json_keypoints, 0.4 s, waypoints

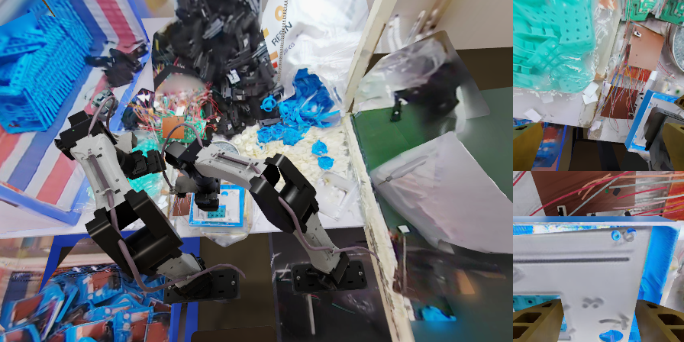R 250 147 47, 0 0 -100, 100 -6 0, 54. L 279 321 161, 19 -12 -97, 25 -95 17, 93. Camera -85 29 842, 46 -3 -89, -7 -100 0
{"right": {"points": [250.6, 147.3, 166.6, 213.1, 149.0, 46.8, 287.0, 144.5, 46.5]}, "left": {"points": [256.1, 335.1, 277.8, 293.0, 266.8, 170.4, 264.8, 374.4, 151.5]}}

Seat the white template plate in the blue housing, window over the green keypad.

{"right": {"points": [249.0, 147.3, 159.2, 215.9, 145.3, 39.9, 277.2, 141.6, 38.7]}, "left": {"points": [256.1, 335.1, 277.8, 293.1, 266.4, 170.4, 264.8, 374.7, 151.4]}}
